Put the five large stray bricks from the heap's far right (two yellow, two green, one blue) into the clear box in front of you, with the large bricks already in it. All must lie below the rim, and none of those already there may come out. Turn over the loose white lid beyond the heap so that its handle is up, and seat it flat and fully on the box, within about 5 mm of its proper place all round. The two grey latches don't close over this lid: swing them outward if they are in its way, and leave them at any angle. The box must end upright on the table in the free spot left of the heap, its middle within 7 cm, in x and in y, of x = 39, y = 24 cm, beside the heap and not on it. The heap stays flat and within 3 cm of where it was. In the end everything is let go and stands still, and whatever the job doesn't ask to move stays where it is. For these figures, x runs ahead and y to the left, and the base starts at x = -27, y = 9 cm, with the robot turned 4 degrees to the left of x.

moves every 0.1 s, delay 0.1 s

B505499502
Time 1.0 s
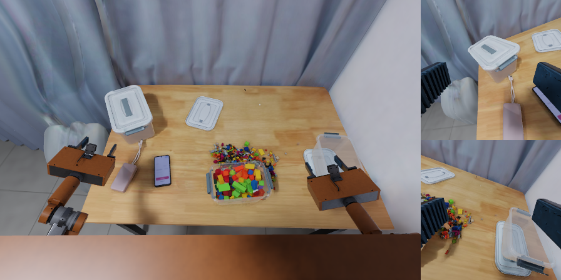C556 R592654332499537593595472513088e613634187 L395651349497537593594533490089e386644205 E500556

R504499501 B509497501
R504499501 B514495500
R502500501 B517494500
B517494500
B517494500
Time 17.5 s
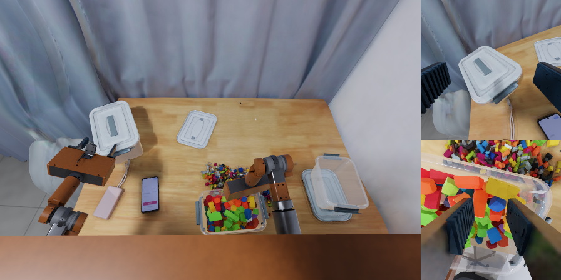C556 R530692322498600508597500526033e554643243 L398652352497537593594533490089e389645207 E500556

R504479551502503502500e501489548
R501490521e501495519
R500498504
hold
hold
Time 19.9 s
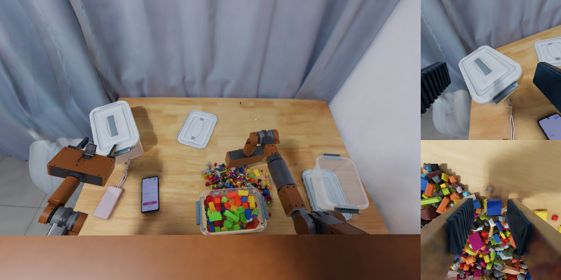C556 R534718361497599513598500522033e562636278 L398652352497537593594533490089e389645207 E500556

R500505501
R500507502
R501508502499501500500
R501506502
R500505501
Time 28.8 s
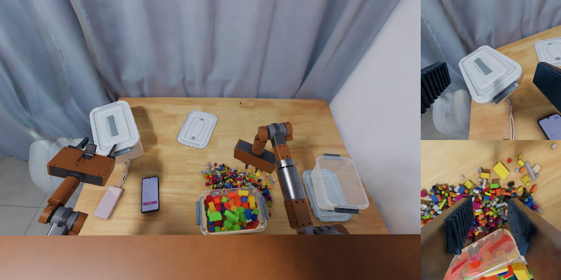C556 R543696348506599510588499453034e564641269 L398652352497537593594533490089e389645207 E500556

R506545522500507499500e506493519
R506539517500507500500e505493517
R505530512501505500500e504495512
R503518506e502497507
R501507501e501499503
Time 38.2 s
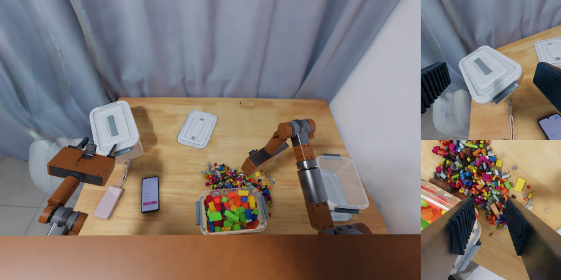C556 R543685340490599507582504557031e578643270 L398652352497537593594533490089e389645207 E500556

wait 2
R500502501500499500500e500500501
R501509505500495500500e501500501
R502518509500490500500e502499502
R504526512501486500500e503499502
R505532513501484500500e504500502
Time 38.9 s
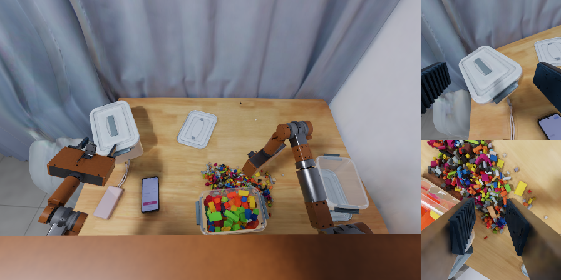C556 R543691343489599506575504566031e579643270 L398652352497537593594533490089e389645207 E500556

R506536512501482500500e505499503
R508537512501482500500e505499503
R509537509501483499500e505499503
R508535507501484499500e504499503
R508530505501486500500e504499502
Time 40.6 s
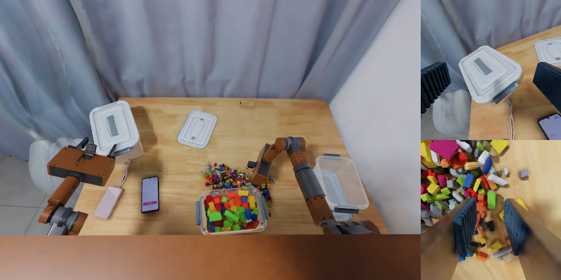C556 R549720351487599506539500592027e583643272 L398652352497537593594533490089e389645207 E500556

R500508500
R500506500
R500505500
R499505500
R499504500
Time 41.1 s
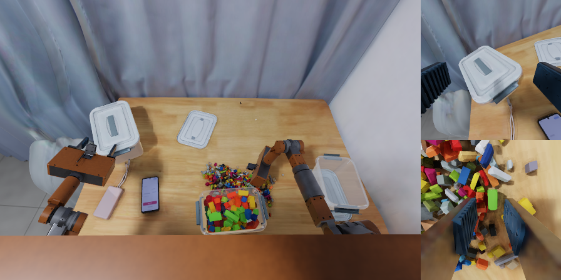C556 R550724351487599505539500592027e583643272 L398652352497537593594533490089e389645207 E500556

hold
hold
R500501500500500500474
R500501500500500500474
R500501500500500500484
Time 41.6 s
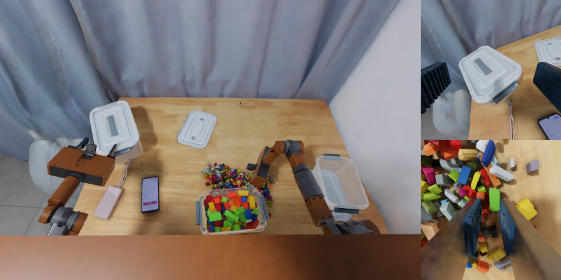C556 R550725351487599505540500592011e583643272 L398652352497537593594533490089e389645207 E500556

hold
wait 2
R500494500
R500488500
R500488500
R500490500
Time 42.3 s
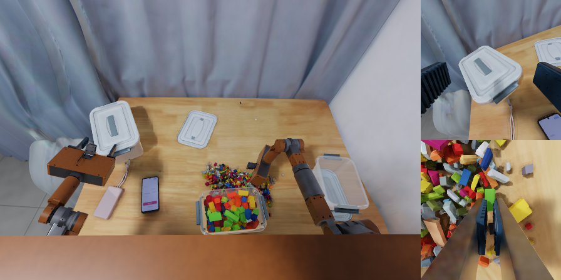C556 R549722351487599505539500592006e582643273 L398652352497537593594533490089e389645207 E500556

R500495500
hold
hold
hold
R500498500500502500496e499500501
R498495500499504500496e498500501
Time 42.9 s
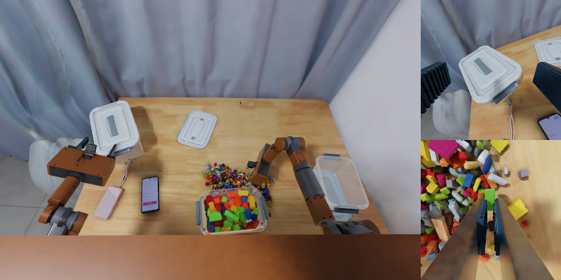C556 R549720351487599505539500592006e582643273 L398652352497537593594533490089e389645207 E500556

R496490499499507500496e498500501
R494485499499511500496e497500499
R493482499499514500496e496500499
R492478498499517500496e495500499
R492475496498519501496e495500499
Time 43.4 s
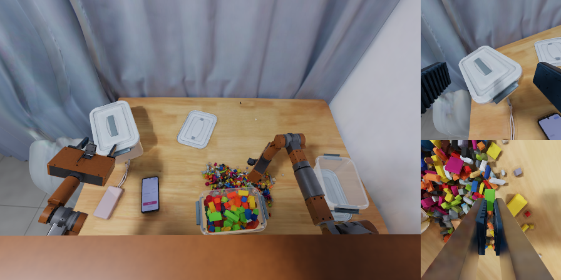C556 R548713350488599505558503582006e581643272 L398652352497537593594533490089e389645207 E500556

R491473495498520501496e494500499
R491472495499522500496e494500499
R491471494499523501496e494500498
R492472492498523501496e494500498
R493472491499522501496e494500499
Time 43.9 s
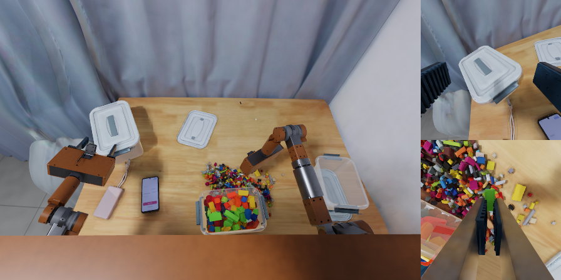C556 R544700348490599506583505555006e579643271 L398652352497537593594533490089e389645207 E500556

R494473491499521501496e495500498
R495476490499520500496e495500499
R496478491500519500496e495500498
R496481492500516501496e495500498
R497485493499513501496e496500499
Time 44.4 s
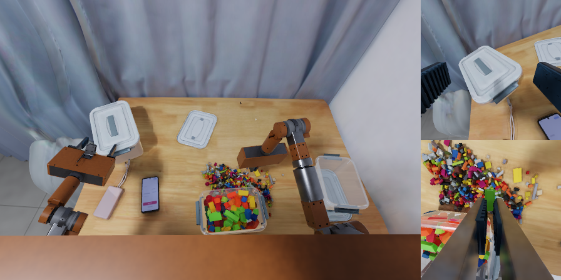C556 R541685342492599508599507514006e576643271 L398652352497537593594533490089e389645207 E500556

R498489495500510501496e497500500
R499493498500505500496e499500499
R499498499e499500500
hold
hold
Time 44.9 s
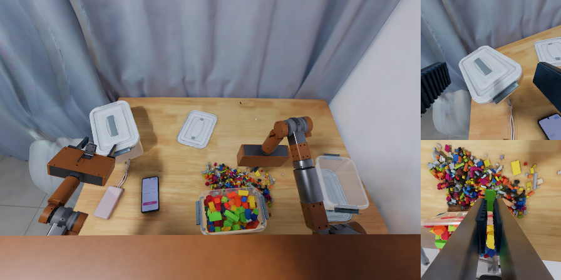C556 R540681340492599508600508503006e575643270 L398652352497537593594533490089e389645207 E500556

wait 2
R498501498500501500496e499501498
R493504492499504500496e496502494
R485509484498506499496e492503490
R478513476497509498496e489504485
R472515469497511498496e485504481
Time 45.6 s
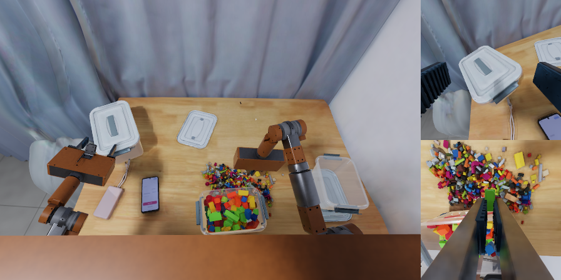C556 R536684335494600507600506495006e572643267 L398652352497537593594533490089e389645207 E500556

R468515464497512498496e483504478
R465514460498513497496e481503476
R464513459499514497496e480502475
R463511457499515498496e480501474
R463508457499515498496e480500475
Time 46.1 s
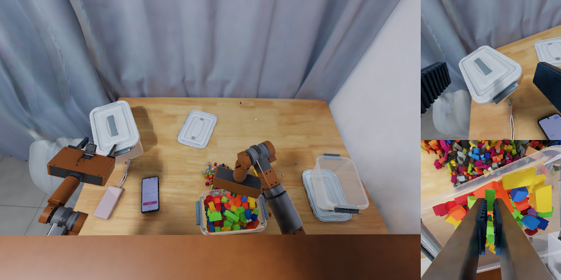C556 R521691318500600504596501471006e564645256 L398652352497537593594533490089e389645207 E500556

R464505459500513499496e481498476
R467502463501512500496e483498477
R472501467501511500496e485497480
R477499473501509500496e487497484
R483499480501507500496e490497488
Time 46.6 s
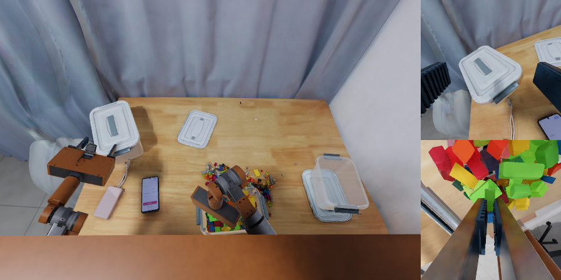C556 R503693296504600505584499446006e555644244 L398652352497537593594533490089e389645207 E500556

R489499489500504500496e494498494
R496500496e498499498
hold
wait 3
R500503500
R500506500
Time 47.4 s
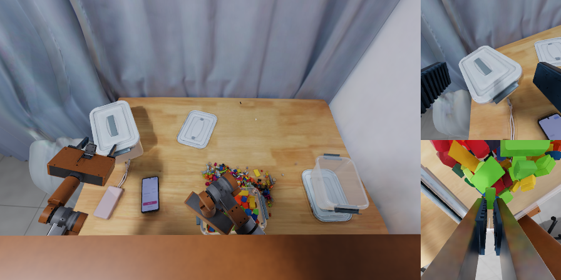C556 R499693292504600505582500442006e553644241 L398652352497537593594533490089e389645207 E500556

R500509499
R500510499
R500510500
R501508500
R501507499
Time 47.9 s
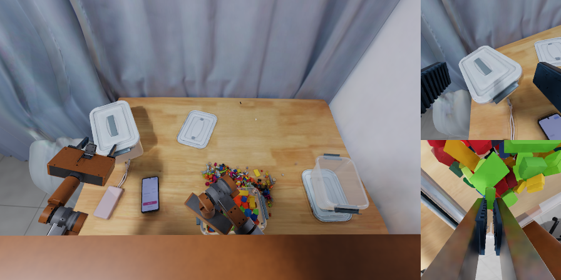C556 R499697293504600506581500442006e553644240 L398652352497537593594533490089e389645207 E500556

R500507500
R500505500
R500503500500500500514
R500502500500500500512
R500495499500500500518
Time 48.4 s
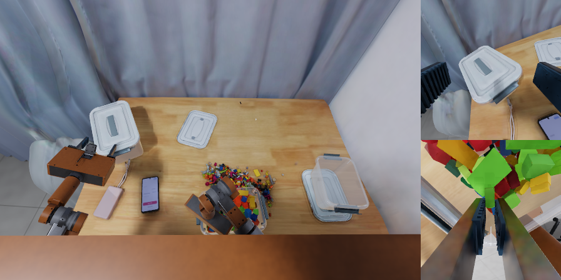C556 R499699293504600506581500442013e554644240 L398652352497537593594533490089e389645207 E500556

R500488499500500500510
R500491501
R500492501501500500507
R500490500500500500507
R499494500
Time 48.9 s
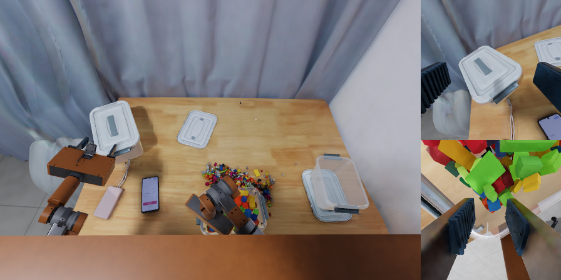C556 R499696292504600505581499442033e554644240 L398652352497537593594533490089e389645207 E500556

hold
hold
hold
R508501510501499500500e506502505
R529501537502496500500e518505520
R554498567503492501500e532506537
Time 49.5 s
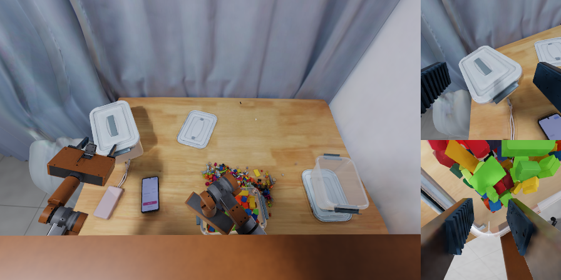C556 R501695295503600505583500444034e555644243 L398652352497537593594533490089e389645207 E500556

R571490588506491501500e542504548
R576480593508492501500e545500550
R568474581509493501500e540496544
R546479553507496500500e526496528
R519490522e510498512
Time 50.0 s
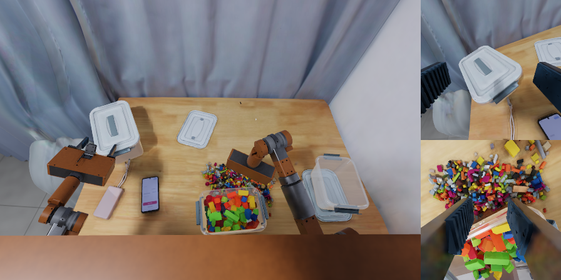C556 R534687337500598517590508458034e573645264 L398652352497537593594533490089e389645207 E500556

R503498504
hold
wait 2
R501502501500499500500e501500500
R502507505500495500500e503500501
R504513511500491500500e505500501
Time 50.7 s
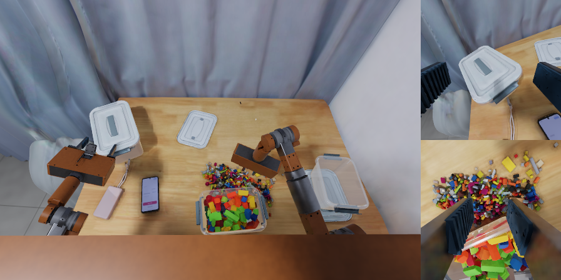C556 R537686341499598519591509460034e576645266 L398652352497537593594533490089e389645207 E500556

R507520515501488499500e506500502
R509525517501485498500e509500502
R511529518501483498500e510500503
R514532520502481498500e511500502
R517533520502481498500e511500502
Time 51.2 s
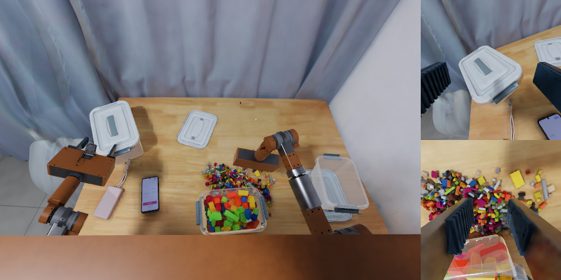C556 R540697348496598520598507484034e579645267 L398652352497537593594533490089e389645207 E500556

R518533518503482498500e511500502
R519532517503483498500e511500502
R519530514503484497500e511499503
R518526512503487497500e510499503
R517522509502489498500e507499502
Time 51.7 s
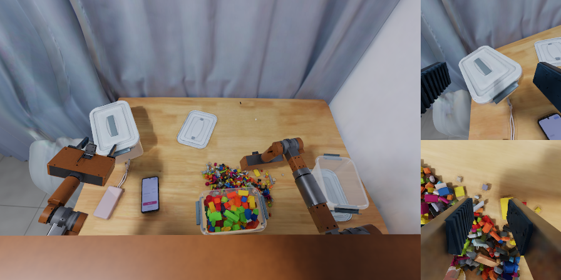C556 R549715359492597525598503521034e585645268 L398652352497537593594533490089e389645207 E500556

R513516507501492498500e505499502
R508509504501496499500e503500501
R503503501e502500500
hold
hold
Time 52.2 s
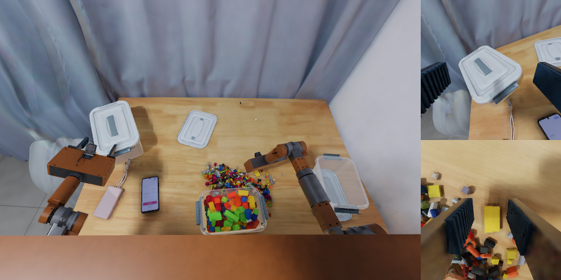C556 R553721362491596526595500531034e588645269 L398652352497537593594533490089e389645207 E500556

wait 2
R501501497501500500500
R502502495503499501500
R503504491504499501500
R504505488505499501500
R504505489504498502500
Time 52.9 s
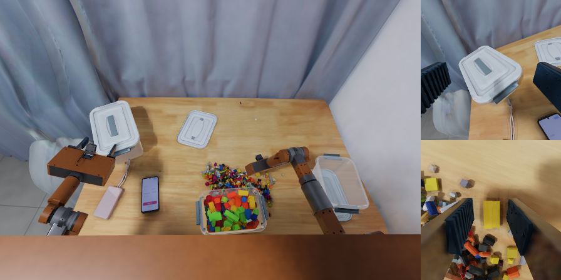C556 R554722359490595531595500532034e590646264 L398652352497537593594533490089e389645207 E500556

R504505490504498502500
R504505491504499501500
R503505491503499501500
R501506496
R501508500
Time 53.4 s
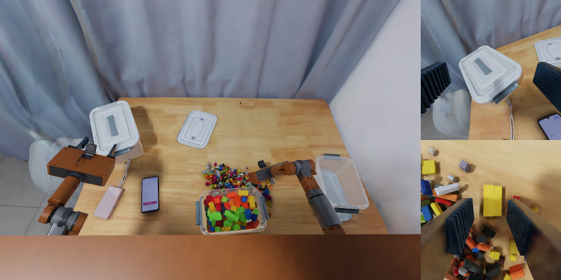C556 R556724355486592537594501534034e594648255 L398652352497537593594533490089e389645207 E500556

R500507501501500500500
R499506501
R499506501
R500503501
hold
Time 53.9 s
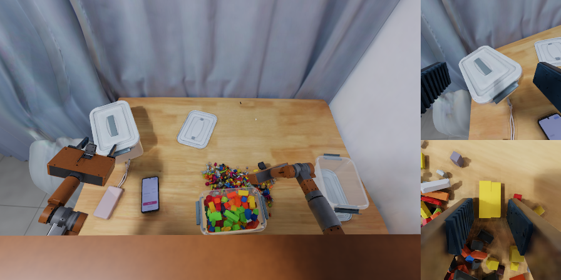C556 R556727355486591538594500534034e594649254 L398652352497537593594533490089e389645207 E500556

hold
R500501500500500500476
R500501501500500500476
R499501501500500500485
R499500500500500500491
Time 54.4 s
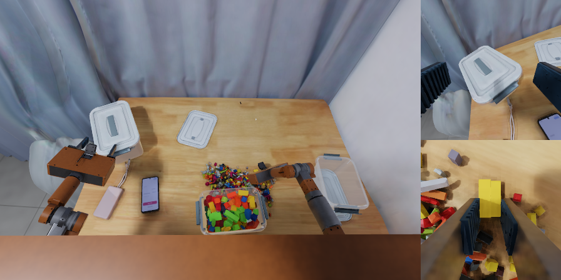C556 R557728356486591538594500534020e594648254 L398652352497537593594533490089e389645207 E500556

R500500499500500500491
R500500500500500500491
R500494500
R500488500
R500488500
R500490500
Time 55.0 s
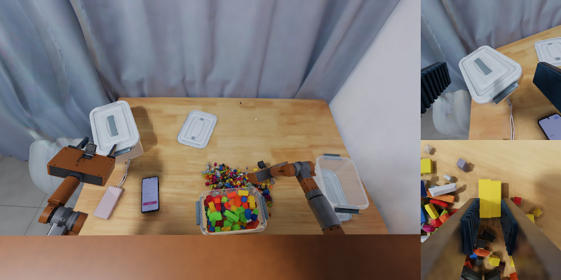C556 R555725356486591538594501534020e594648254 L398652352497537593594533490089e389645207 E500556

R500494501
hold
hold
hold
R497496499499501500490e499500501
R491484497497504502490e496500503
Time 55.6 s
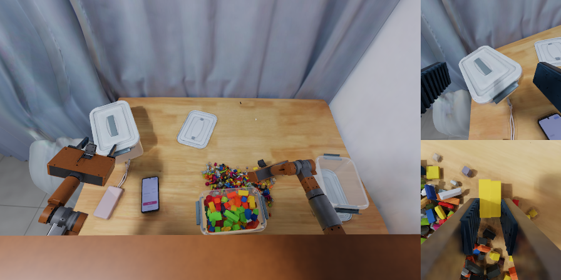C556 R555723356486592537594501534020e593648255 L398652352497537593594533490089e389645207 E500556

R484468494496509503490e493499504
R480455491495513504490e490499505
R479447487495515504490e488499507
R483444483495517503490e487498507
R487446480495518503490e487498507
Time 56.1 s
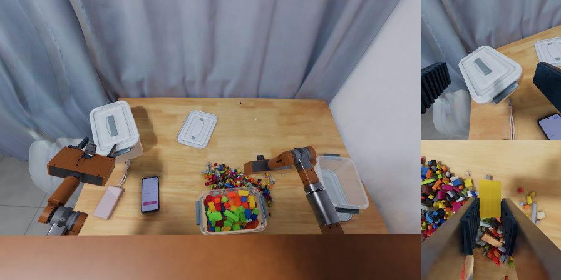C556 R548703349489595531599508511020e590648257 L398652352497537593594533490089e389645207 E500556

R491452480497517503490e489498506
R494463483498514502490e492499505
R497478489499508501490e495499504
R498491496e498499502
hold
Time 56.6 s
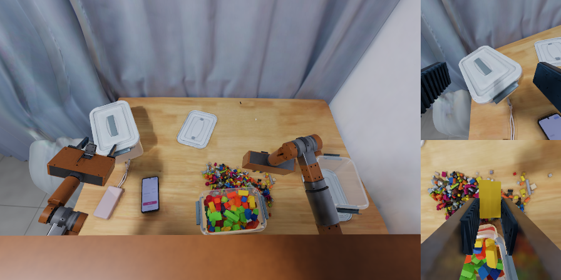C556 R545684341493596528598511487020e585647259 L398652352497537593594533490089e389645207 E500556

hold
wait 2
R487507486497500499490e493501496
R457520450491500498490e476503482
R426527412486500497490e459503466
R415522392486500496490e450500458
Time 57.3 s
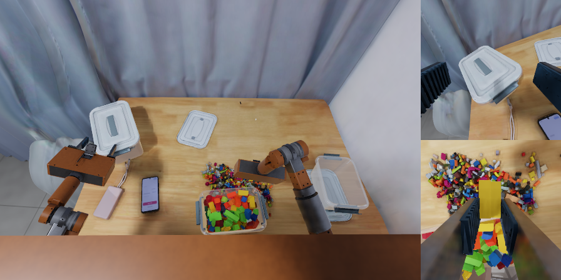C556 R534688327496598520599507485020e579648255 L398652352497537593594533490089e389645207 E500556

R425509400489500496490e455497460
R452500433494500497490e469496474
R480498473e488498489
R496500496
hold
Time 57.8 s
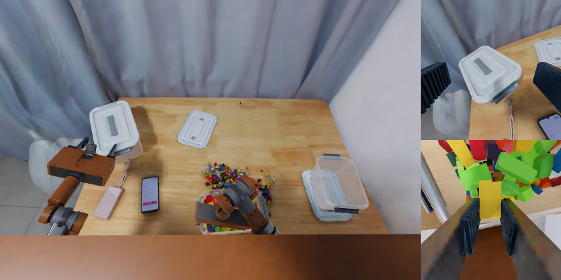C556 R508692291501600507599500484020e563647240 L398652352497537593594533490089e389645207 E500556

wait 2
R500502500
R500505500
R500508500
R501509500
R501508500
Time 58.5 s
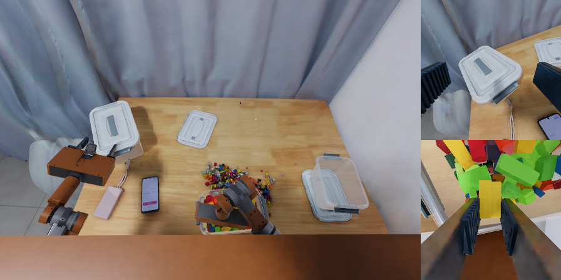C556 R508693292501600507599500483020e563647240 L398652352497537593594533490089e389645207 E500556

R500507500
R500506499
R500506499
R500504500
R500502500499500500514
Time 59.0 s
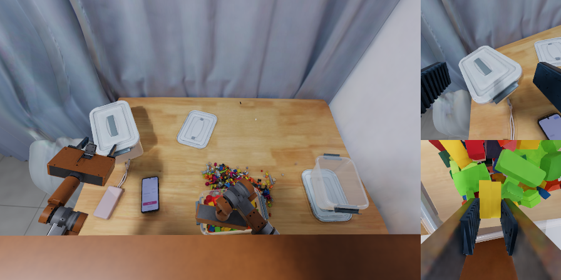C556 R508697292501600507599500483020e564648240 L398652352497537593594533490089e389645207 E500556

R500501500500500500512
R501495500500500500509
R500489500
R499488501
R500489501
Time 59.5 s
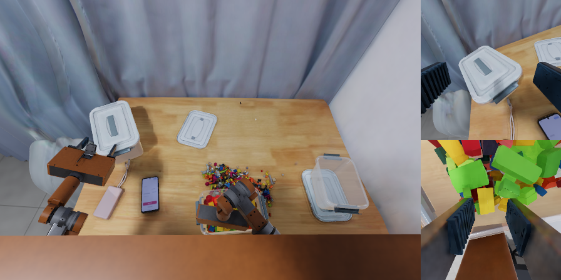C556 R509696291502600506599499483032e564647240 L398652352497537593594533490089e389645207 E500556

R500494500
hold
hold
hold
R495500504500497500494
R490500507500495500494
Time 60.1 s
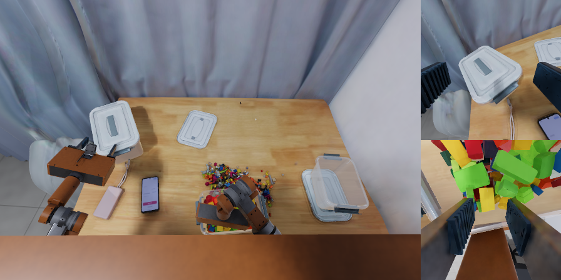C556 R508694292502600506599499484031e563647241 L398652352497537593594533490089e389645207 E500556

R489500509500495500500
R489499509500495500489
R489499509500495500488
R488500509500494501495
R489500509500495501500
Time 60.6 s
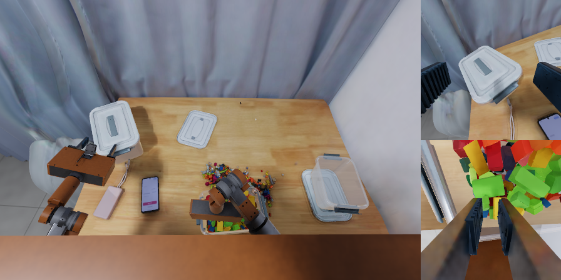C556 R503693296501600506600499492015e560646246 L398652352497537593594533490089e389645207 E500556

R490499508501495500492
R489499508501494500492
R488500509500494500500
R489500509500495500500
R489503507500496500496
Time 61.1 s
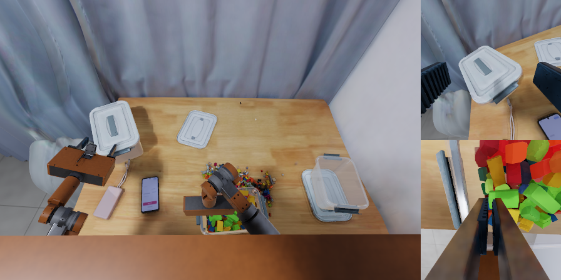C556 R497694301500600507600500504004e557644252 L398652352497537593594533490089e389645207 E500556

R489507505500497500500
R494504502
R494504500
R491506500
R489503499
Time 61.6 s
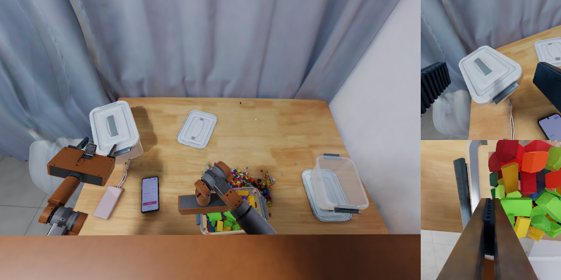C556 R492696302499600507600500508000e554643254 L398652352497537593594533490089e389645207 E500556

R488501499
R491500499
R492500499
R491501499
R491501500
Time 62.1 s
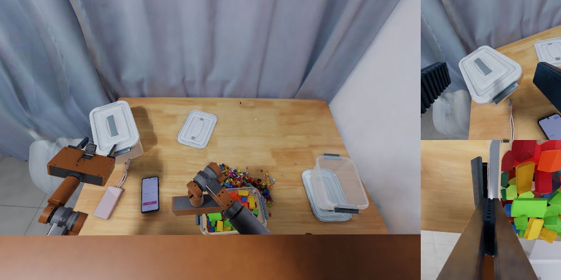C556 R488697302500600507600500508000e551641254 L398652352497537593594533490089e389645207 E500556

R492501499
R493501499
R493502499
R495502500
R494496500
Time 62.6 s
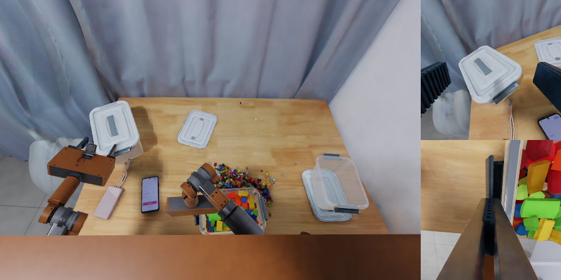C556 R484698301499600507600500508000e548640255 L398652352497537593594533490089e389645207 E500556

R493492500
R495488500e498497509
R498486500e500498510
R499491501
R499497500
